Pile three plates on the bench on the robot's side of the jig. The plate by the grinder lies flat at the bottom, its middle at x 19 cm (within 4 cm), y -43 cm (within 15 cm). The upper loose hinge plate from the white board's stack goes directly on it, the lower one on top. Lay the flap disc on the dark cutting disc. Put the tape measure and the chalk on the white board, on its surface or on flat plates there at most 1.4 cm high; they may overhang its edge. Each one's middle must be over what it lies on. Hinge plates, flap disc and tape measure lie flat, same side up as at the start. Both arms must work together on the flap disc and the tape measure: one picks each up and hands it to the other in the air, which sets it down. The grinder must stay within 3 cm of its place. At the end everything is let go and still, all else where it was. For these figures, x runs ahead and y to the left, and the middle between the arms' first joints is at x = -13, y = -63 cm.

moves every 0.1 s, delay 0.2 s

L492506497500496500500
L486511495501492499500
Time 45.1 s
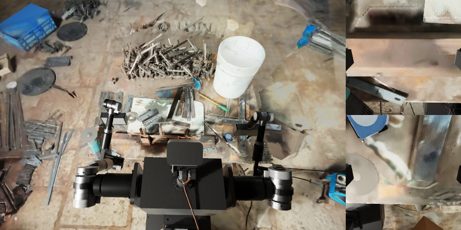C559 R616812386500600501600500497082e625799323 L407811409499600498600501495082e397794342

L478516490502483498460
L473519487503476498460
L471520481504471498484
L471519477505467498500
L476512471500467500500e524512477
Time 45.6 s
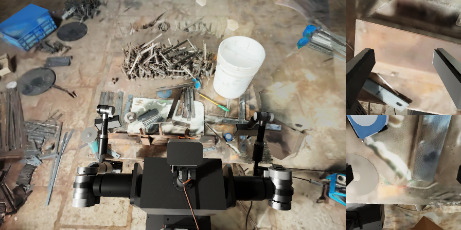C559 R616812386500600501600500497082e625799323 L393819404500600502595499530045e398798334

L480506466495467502500e526507489
L488502469491471502500
L491501472488475501500
L495508479489481500500
L498514485491485499500
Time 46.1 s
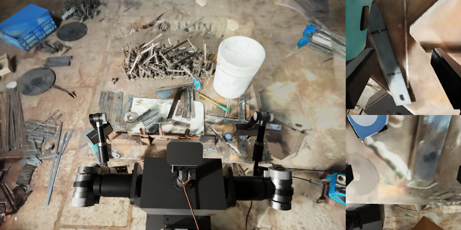C559 R616812386500600501600500497082e625799323 L381823386497599489563510577043e405802326

L501519492496491498500
L503522498501496497500e514503491
L503514500e512502495
L500500500500500500500
L500500500500500500500
